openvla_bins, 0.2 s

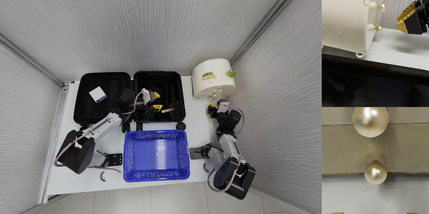R 345 -12 852, -7 -69 72, 100 -3 6, 36. L -10 -32 737, 94 -13 30, 25 89 -38, 56. Camera 881, 4 -29 -96

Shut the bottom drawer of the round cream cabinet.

done
